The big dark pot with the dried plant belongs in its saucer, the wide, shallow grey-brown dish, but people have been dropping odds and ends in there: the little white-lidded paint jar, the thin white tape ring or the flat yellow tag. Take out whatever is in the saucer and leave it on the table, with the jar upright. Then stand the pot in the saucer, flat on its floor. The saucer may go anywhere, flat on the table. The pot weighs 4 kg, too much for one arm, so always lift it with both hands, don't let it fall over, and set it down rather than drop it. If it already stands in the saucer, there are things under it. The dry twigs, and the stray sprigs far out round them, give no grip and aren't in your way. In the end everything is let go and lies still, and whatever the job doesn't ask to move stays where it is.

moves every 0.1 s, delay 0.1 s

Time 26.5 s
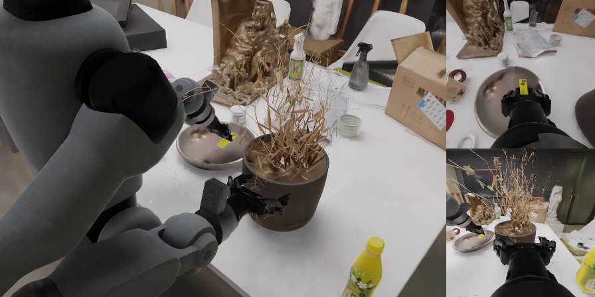C536 R533648420560522577579500438102e431603298 L507684517540578548577499436028e390630504

L532491500500514500490
L541490499500519500490e519477524
L549490502501522500490e524470529
L552492505501524500490
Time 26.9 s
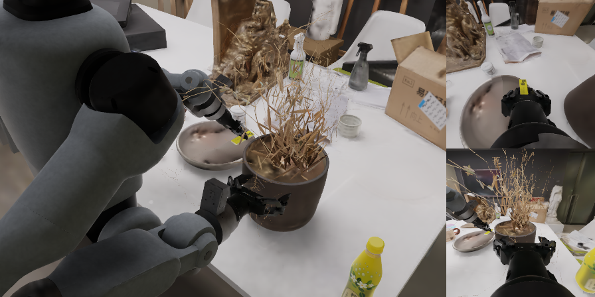C536 R533648420560522577579500438102e431603298 L523680515551578536560498420028e397624510

L552500505501524500490
L553505505501524501490
L550515504501523502490e543463518
L549518509502522501490
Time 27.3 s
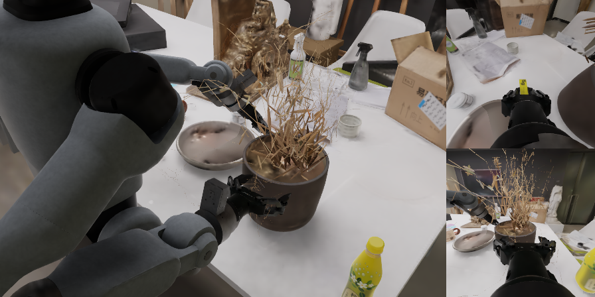C536 R533648420560522577579500438102e431603298 L547679514562577514525498403028e411613517

L538526510501517501490
L529531511501512501490
L517534509501507500490e528491495
L508533507e520496494
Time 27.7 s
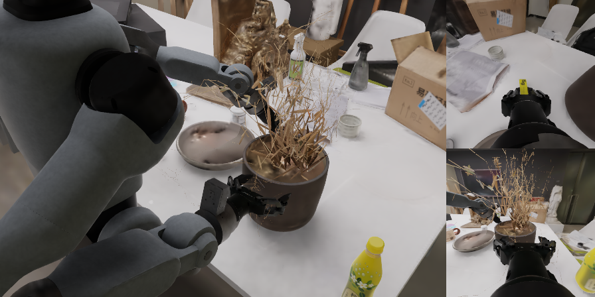C536 R533648420560522577579500438102e431603298 L562689514563578499500499400028e427604518

L502526507
L501520502
L501512500
L499509499
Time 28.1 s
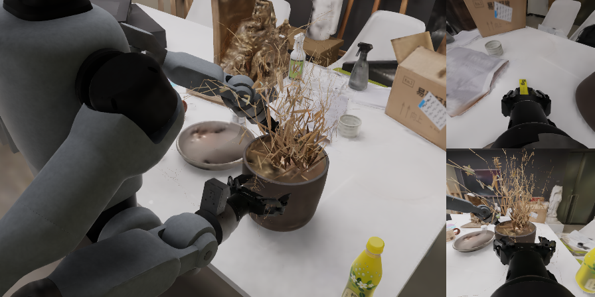C536 R533648420560522577579500438102e431603298 L564699516563578499499500400028e431604516

L501503499e504496501
L501502499e504495501
L502499501500501500521
L502499500500501500521
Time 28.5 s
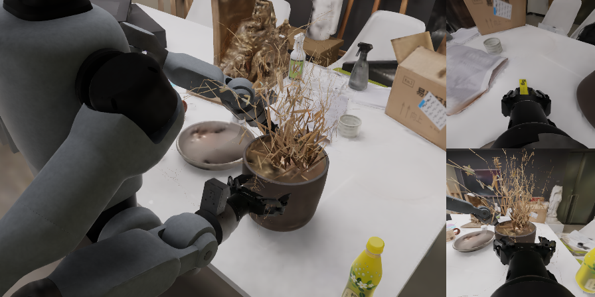C536 R533648420560522577579500438102e431603298 L563701516562578499499499400029e432603516

L502499500500500499515
hold
L501500498
hold
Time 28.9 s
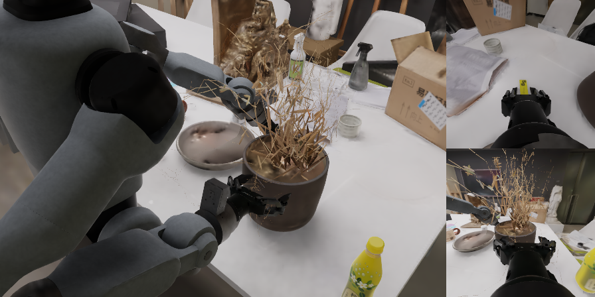C536 R533648420560522577579500438102e431603298 L564700516563578499499499400046e432603516

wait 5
L499494500
L498488500
Re514497490 L495476500500499501500
Re517496488 L493467498500498501500
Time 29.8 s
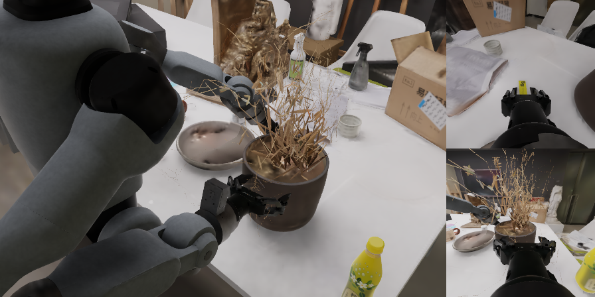C536 R533648420561521576578500438102e431602298 L563697516563578499499499400046e431602518

R498501501 L491457490499496501500
L487454483498494503500e487479514
R509496500497498503460 L486450476497493503500e489478513
R518492501495496506460e531501486 L483448475498491503500
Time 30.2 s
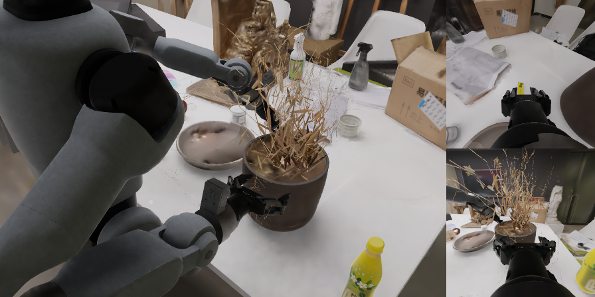C536 R533649420560524577579501439098e436603295 L558681513560580503510496401046e425596522

R533480506492493507460 L480450473497490504494
R543479509488490510466 L482449471496491504494
R548476512487492510478 L483448473497491503500e502477507
R548480512485495511489 L482448476498490503500
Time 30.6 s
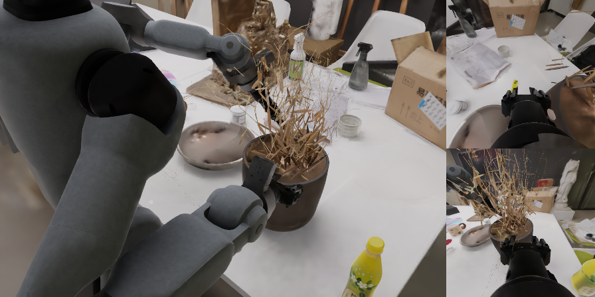C536 R545646421545545577584508446047e458607291 L549661503554584507527491404042e423591525

R536485510485502512500e631465489 L479457473498490503500
R526493506483506511500e630431494 L478465468497490502500
R509503503481510515500e618429511 L473479461497490503500e509480501
R505505501479515516500e621405530 L471488459497490503500e511481500
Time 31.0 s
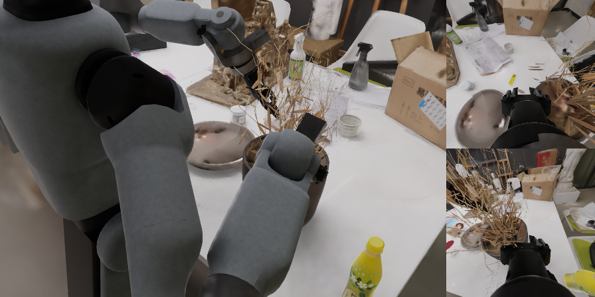C536 R556642425536565566579516441041e500598290 L539646491548587512544488411041e425584526

R503506498478516516500e622328559 L470497461498492503500
R505507490476517515500e599310578 L470503462498492503500
R512509482476516510500e564349577 L477503469498494502500
R512506487481513506500e535407566 L483503476498497502500e509483499
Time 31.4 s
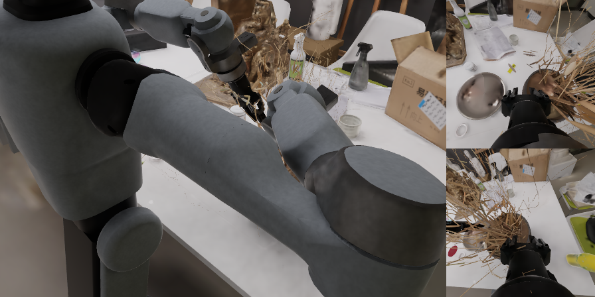C536 R555643428528584547563521425041e534559303 L527645476542589515557487419041e429581525

R508502494490504501500 L491502490e505481501
R504503495496500499500 L499498499
R503503495
R502502495
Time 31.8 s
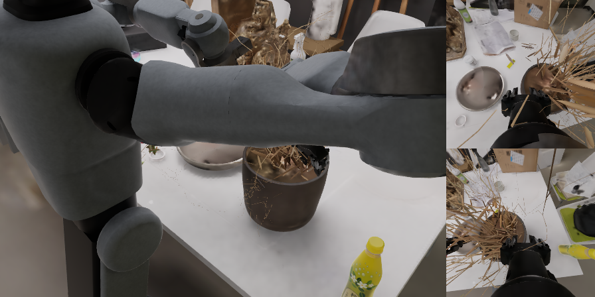C536 R557644427528589536557515419041e541540317 L523646472540590515559487420041e431577525

R501502496
R502502496
R501501497
R501501498
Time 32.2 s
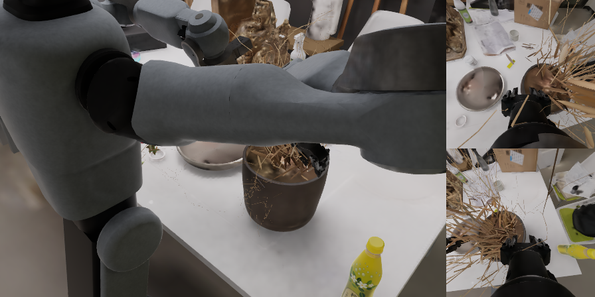C536 R557644426528589535557514419041e541539317 L524646472540590515559487420041e431577525

hold
hold
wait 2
R501503500 L501502501
R502505502 L502505501
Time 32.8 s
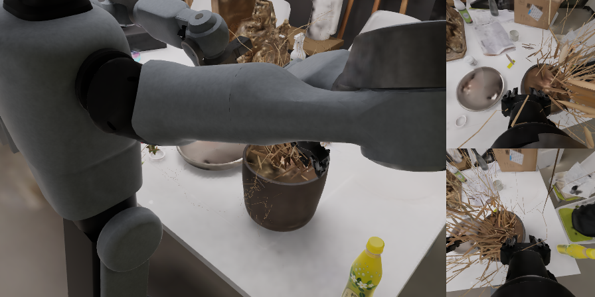C536 R557645425528590534557513419041e542539318 L524646472541590515559487420041e431577525

R503509504 L504510502e504487500
R505511506 L505514502e506485499
R506514506 L507515506
R507516507501500499500 L508518504
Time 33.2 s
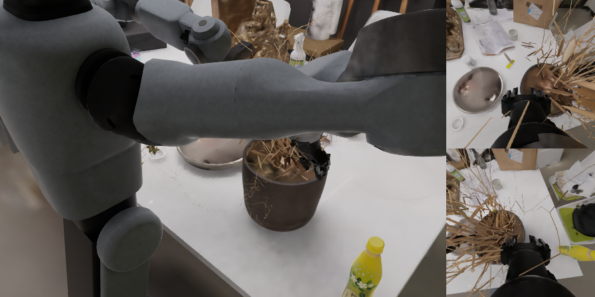C536 R559649427528590534557513419041e544538322 L526649473541590515558486420041e433574525

R506516506 L506517503
R504514505 L505516503500499501500e506497498
R504509505 L504512503e506493498
R503507504 L503508503
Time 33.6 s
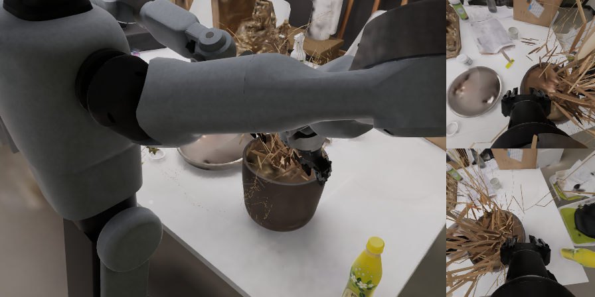C536 R561655429529589534557513419041e547538327 L528656473541590515559487420041e434574524

R502503503 L502504502
R501501502 L501502501
R500499502501499499460 L500501500500499500460
R500499502501499499460 L500501500500499500460
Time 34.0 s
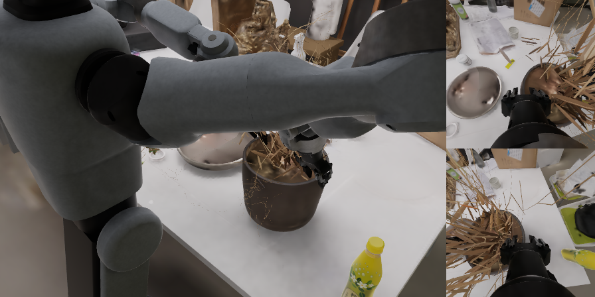C536 R562656429529589534557512419034e548538329 L529657474541590515559487420035e435574524

R498499501501500500472 L499501500500500500473
R499499500500500500491 L499501500500500500491
R500499501500500500490 L499501499500500500491
R500500501500500500490 L499501499500500500491
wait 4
R500499500500500500516 L499501499500500500517
R501500500500499500516 L500501499500500500517
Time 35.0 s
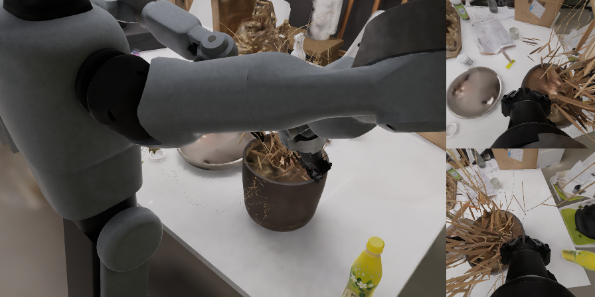C536 R562656430529589535557513419011e548538329 L529657474541590516560487421011e436574524

R504500503500495500513 L497500498500496500513
R507500504500493500505 L497498497500492500500
R508499503500494500500 L496498495500493500500e510491496
R506500503500494500500 L497498496500494500500e509488497
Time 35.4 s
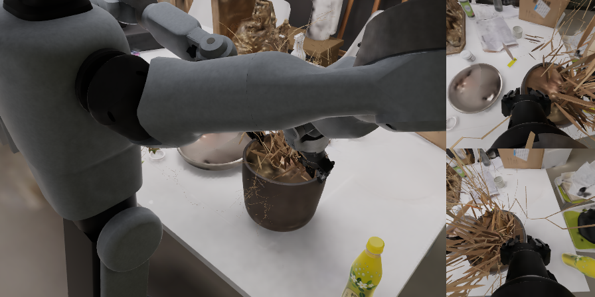C536 R563656431526589537563513423025e548538329 L527658473539590518565487425026e437574523

R504500501500497500500 L500497500501497499500
R503500499 L500498501
R501500499500500500474 L501498503500500500475
R500500499500500500474 L502498503500499500475
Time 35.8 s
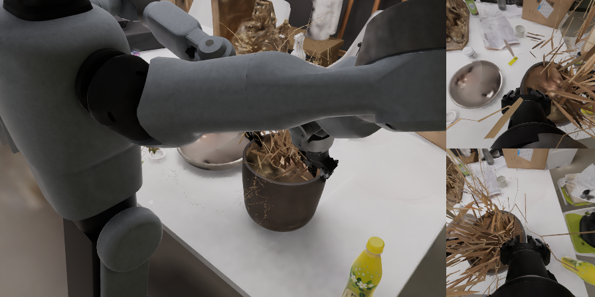C536 R564656432525589538566513426020e547538328 L526658471538590519568487427020e439572522

R500500499500500500485 L503498503501499499485
R500500499500500500492 L503497503501500499492
R500500499500500500492 L503497503500500499492
R500500500500500500492 L502498502500500500492
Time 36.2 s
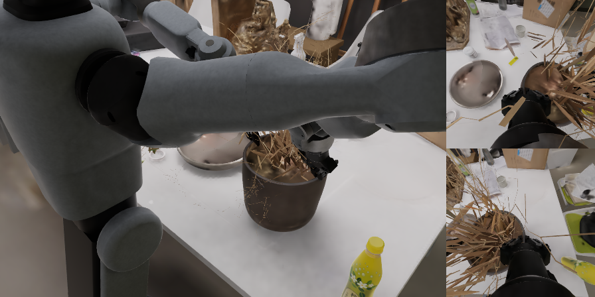C536 R564656432525589538566513426009e547538328 L526658471538590520568487428009e439572522

L502498502
L502498502
L502498502
L502498501
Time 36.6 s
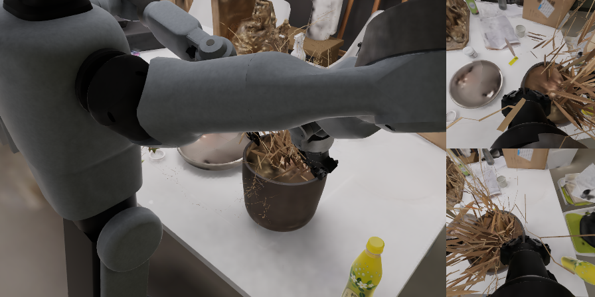C536 R564656432525589538566513426009e547538328 L526658471538591519568487428009e439572522

L501498501
L501498501
L501498501
L501498501
R501497500 L501495501
R500494501 L502492500
R499492502 L504490499
R499490504 L506488498
R500488507 L508487498e505487498
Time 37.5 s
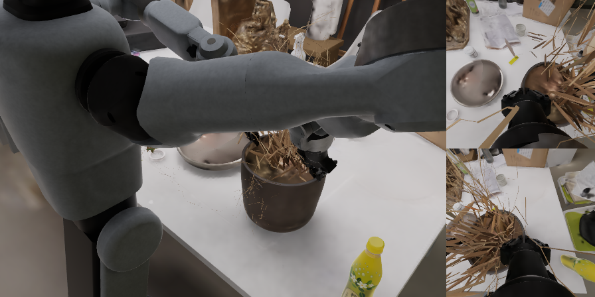C536 R562656431524590536565513425009e547538328 L525658471536591519568488428009e440571522

R500487510 L509485498e505485498
R501487511502499498492 L511486498501500496493
R502488510503499498492 L512488497500499496493
R499490511503499499492 L511490497500500497492
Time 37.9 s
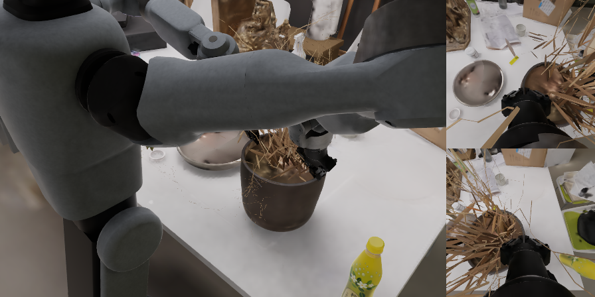C536 R563655430525590535565511425008e547537328 L525656471535591520568490428009e441568521

R499490511503498499492 L510490497500500497492
R499490511503498499492 L508490497500500497492
R499490511503498499492 L508489497499500496493
R498490512503499499492 L508489497499500496493
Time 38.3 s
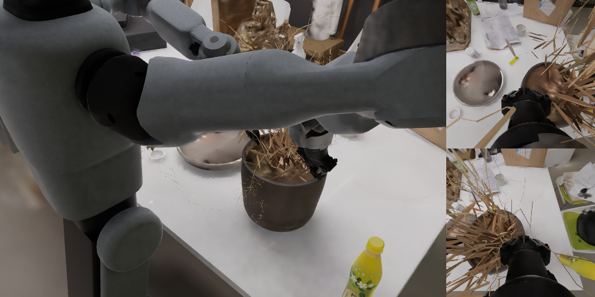C536 R563655430525590535565511425008e547537328 L526656471535591520568490428009e442568521

R498490512503499499492 L508490497499500497493
R498491509503499499492 L508491497500500497492
R499494506 L507492496499501497493
R498495505 L507492495499501497493
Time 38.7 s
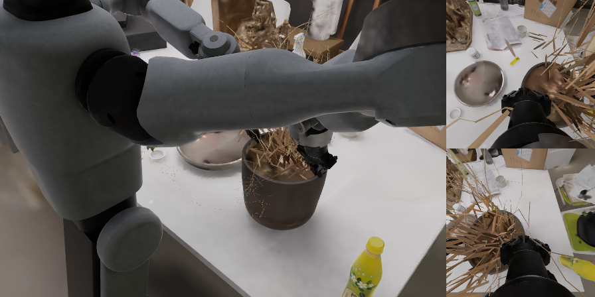C536 R563654431526590536565511425008e547536328 L526656472535591521569490428008e441568521

R499496504 L506492495499501497493
R499496504 L506492495499501497493
R500496503 L506492496
R500496503 L507492496
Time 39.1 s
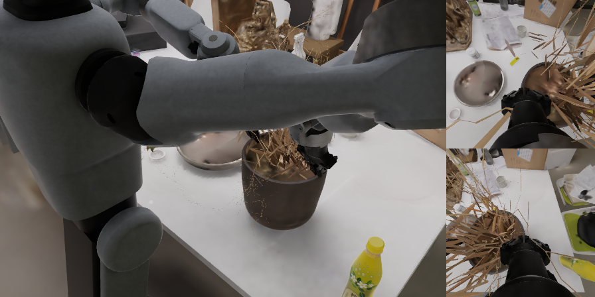C536 R563653431526590536566512425008e547537328 L526656472536591521569489428009e441568522

R500496504 L507492496
R500497504 L507492497
R500497504 L507492497
R500497503 L506493497
R499498503 L505494496
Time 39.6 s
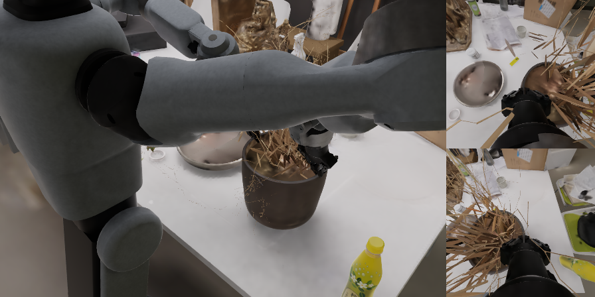C536 R563653431526589537566512425008e546537327 L526655472536591521569489428009e441568522

R499498503 L505495496
R498499502 L505495496
R498499502 L505495496
R498497503 L505494496
R498495503 L505492495
R498493503 L505490495
R497493503 L505489495
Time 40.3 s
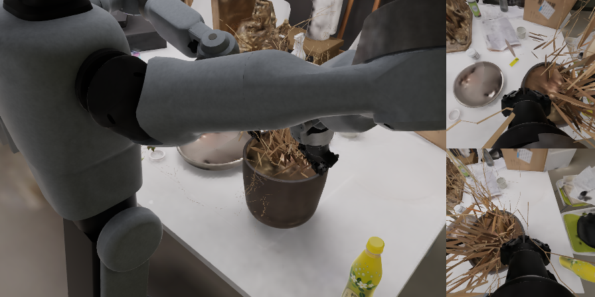C536 R564652432526589537566512425008e546537327 L526654472537591521569489428009e440567522

R496492503 L504488494
R496490503 L504487494
R496489504 L505486494
R496487504 L505484494
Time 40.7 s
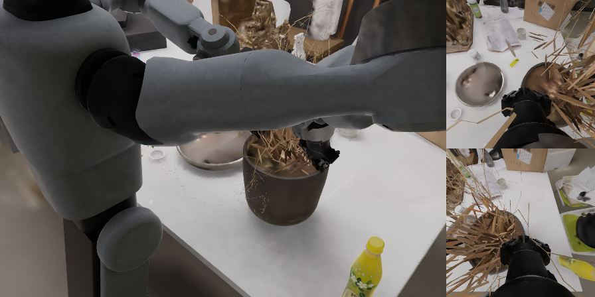C536 R564649432526589536565511425008e545536326 L526651472536591521569489429009e440566522

R495486505 L505483494
R494486505 L505483495
R494486507 L504484496
R493487508501498501492 L502484497
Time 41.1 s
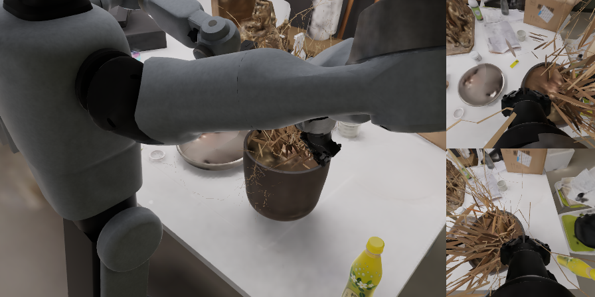C536 R564645432527589536565511425008e544535325 L526647472536591521569489429009e440564522

R492488510501497501492 L501485498499500499493
R492489511501497501492 L500486499
R492490513 L500488501
R491491515 L499489502499500498493
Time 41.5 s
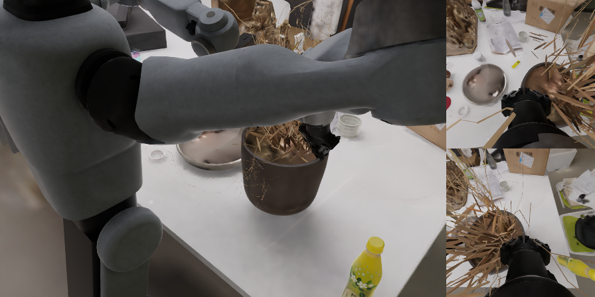C536 R562642434525590536566511426008e544533326 L525643474535591522570489430009e438562523

R490493516502497500492 L497491503
R489496517501496501492e505499511 L495493503499499498493e491493504
R488498519501496501492 L494494505e490493504
R488498519501497501492 L495496506499499498493
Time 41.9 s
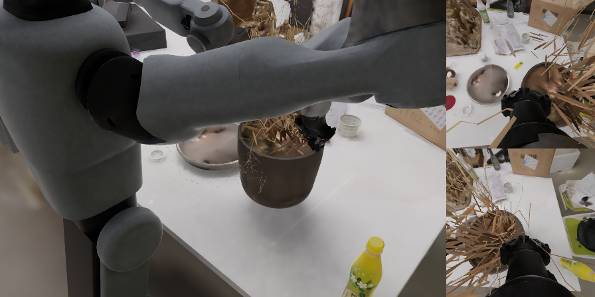C536 R560639439525589538569511428008e545531330 L521641478535591523572489431009e434560525

R487499519501497501492 L494497506499499498492
R487499520501497501492 L494497506499499499492
R487499521501497501492 L494497507499498499492
R487498522501496501492 L494496508
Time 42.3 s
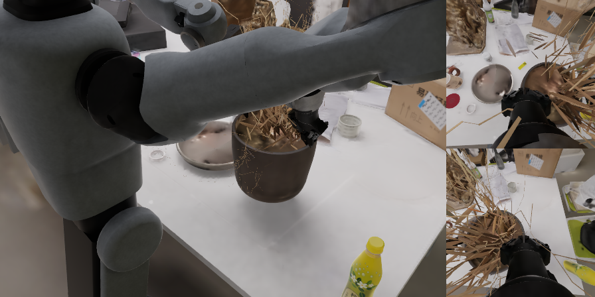C536 R557640445524589538571511430008e547529337 L517641482534591523574489434009e428560527

R486498522502496501492e507503515 L493497508500499498492
R487499521502496502492e507505514 L493497507500499498492
R487499521501497502492 L494497506499499498492
R487498522501497501492 L494497508499498498492
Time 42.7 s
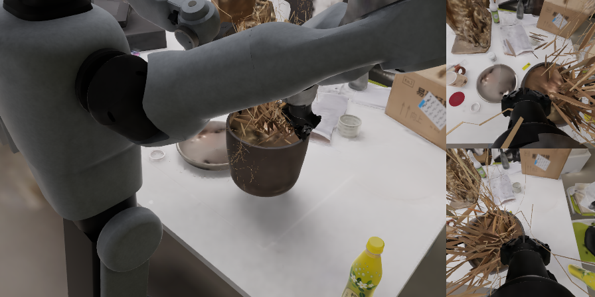C536 R554640452522589539573511433008e549528343 L512641487534591525576489436009e422560529

R487498522501496501492 L494497508
R487498521501496501492e506506514 L495497507500499498492
R488498521502497501492e507508513 L495497508500499498492
R487498521502497501492 L495496508500499498492
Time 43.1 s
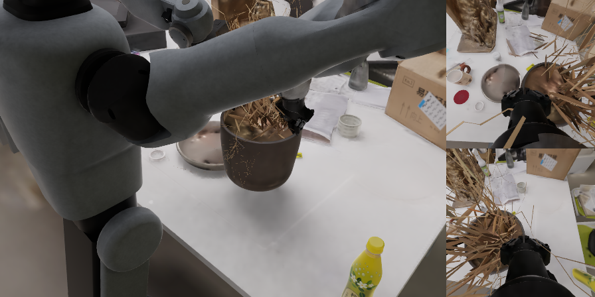C536 R551640458521590539576511436008e551528351 L508641492533591526579489439009e416560531

R487497522501497501492 L494496508500499499492
R487497522501497501492 L495497508500499499492
R487498522502496501492e505508515 L494497508500499498492
R487498522502496501492e506511513 L494497508499499498492
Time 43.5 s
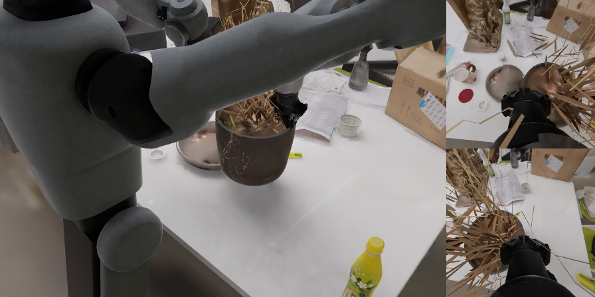C536 R548640465520589540578511438008e552528357 L503641498532591528581489443009e410560532

R487498521501497501492 L494497507
R487498521501497501492 L495497508500499499492
R487498521501497501492 L495497507e488494500
R487498521501497501492e504509515 L494497508500499499492
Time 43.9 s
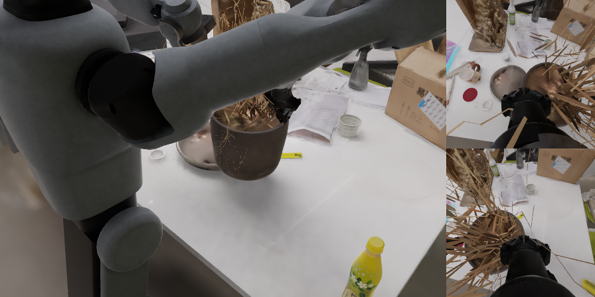C536 R544640471518589541580511441008e553531363 L499641502531591529583489445009e404560532

R486497522501496501492e505512514 L494497508
R487498522501496501492 L495497507499499498492
R487498522501497501492 L494497507
R487498521501497501492 L495497508500499498492
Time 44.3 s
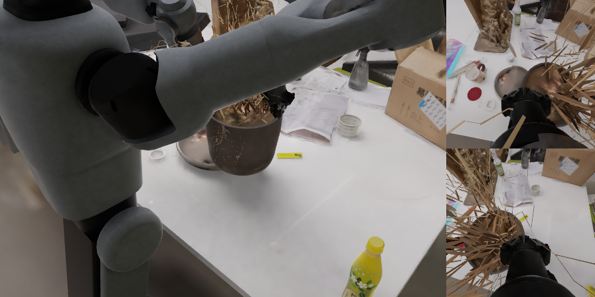C536 R541640478516589542582511444008e554533369 L494641507530591529585489449009e398559533

R487498521501497501492e503511514 L495497508
R487498521501497502492e504514513 L495497508500499499492
R486498521501497502492 L495497508
R486497521501497501492 L495497508500499498492
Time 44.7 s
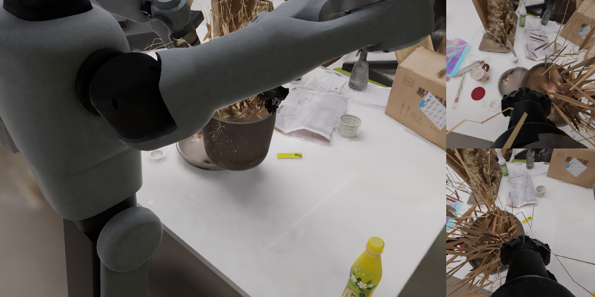C536 R538640485515590542584511447008e555536375 L490641512529591531587489452009e391560532

R486497522501496501492 L495497508
R486498521501496501492e501512515 L495497508499499499492
R486498521502497501492e502514514 L495497508
R485498521501497501492 L495497509500499499492
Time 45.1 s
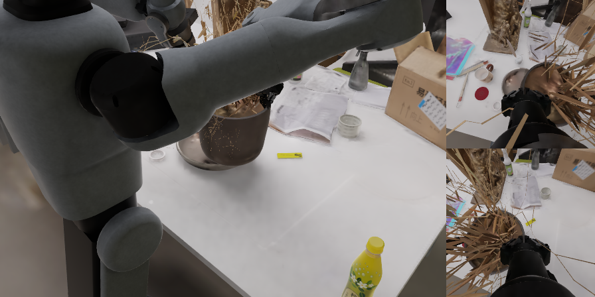C536 R534640491513589543586511450008e554538381 L486641517528591531588489455009e385560532

R485498521501497501492 L495497509
R486498521501497501493 L495497508500499498492
R486498521501497502492e499511515 L495497508
R486498521501497502492e500513515 L495497508500499498492
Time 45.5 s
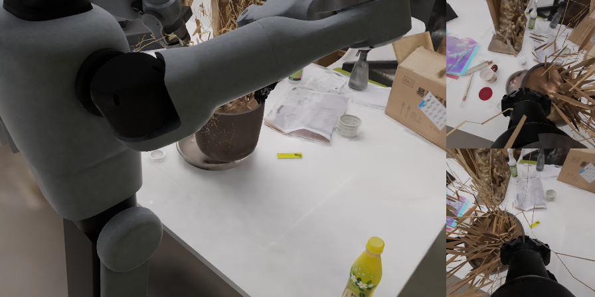C536 R531640498512589543588511453008e554540387 L481641522526591532590489458009e379560531

R486498521501497501493 L496497508
R486497521501497501492 L495497508500499499492
R486498520501497501492 L496498507
R486499519501497501492 L496499507500500499492
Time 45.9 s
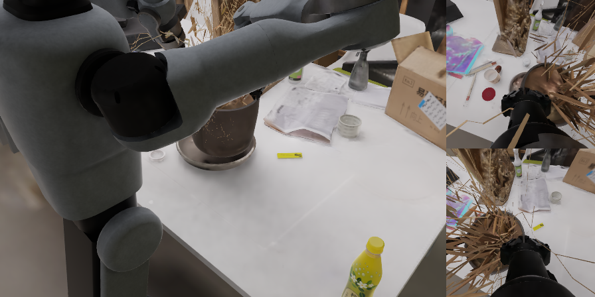C536 R528640505510589544589511456008e553543392 L477641527526591534591489461009e374561529

R486501518501497502492e498512513 L497500507500500499492
R488501516e499514512 L498501506500500499492
R488503514 L499503504499500498492
R489504513501498501492 L500505502
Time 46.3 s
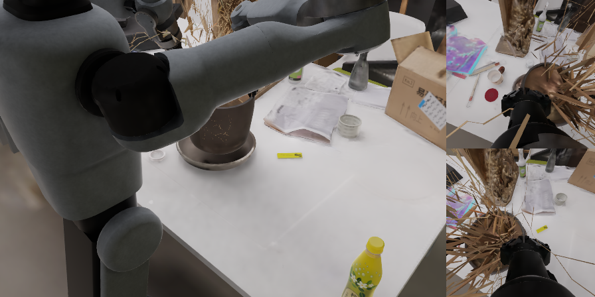C536 R525641510509589544590512459008e552546397 L474642531525591534592489463009e370561528

R490507511 L500508501499500499492
R490508509 L501509500
R490510507 L501511498
R491511506e500515506 L502512497
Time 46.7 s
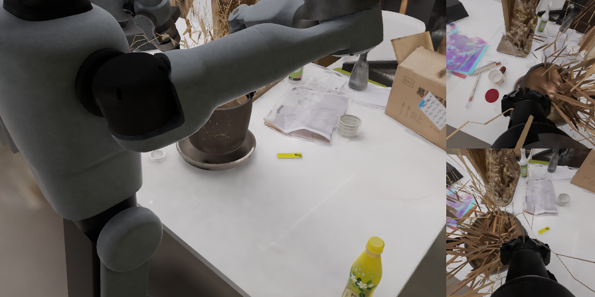C536 R524644513509589545591511460008e551548400 L473645533525591535593488464009e368562527

R492512505e501516504 L503512496
R492511504 L504512495
R493510504 L505511495
R493509504 L505510496
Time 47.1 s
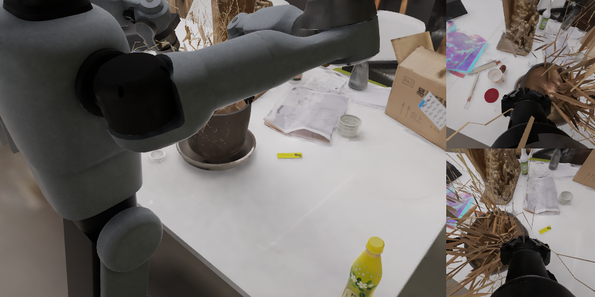C536 R523649514509589544591511460008e552553401 L472650534525591534593489464009e368563527

R493506503 L504507495
R493505503 L504506495
R493505504 L504506495
R493504504 L504505495
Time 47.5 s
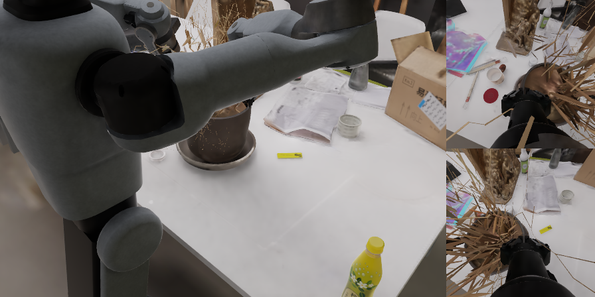C536 R523652514509589545591511460008e552554402 L472653534525591534593488464009e368564528

R493504503 L504505495
R493505503 L505506495
R493507502 L504507493
R493508501 L504508492
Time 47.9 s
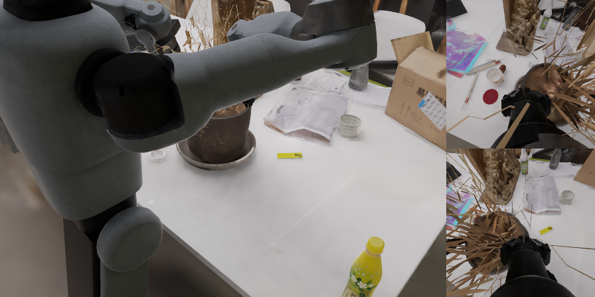C536 R523652515509589546591512460008e551555402 L472654535525590535593488465009e369564528

R492508499499498501532 L503507490499502500532
R492507498498498501532 L503506489498502500532
R494508495498499501525 L501507488498502500524
R502511492497501500508 L496509492498500502506
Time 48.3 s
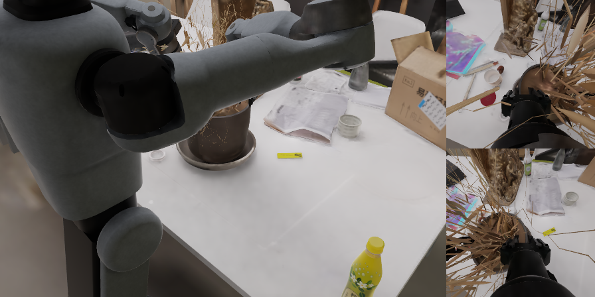C536 R521651517506588548591514462034e551555403 L475653535528589536592486463037e369564528

R503512491497501500500 L493510492498500502500
R502510493 L493511492498500502500
R502506496 L493511492497500503500
R502503498 L493511492497500503500
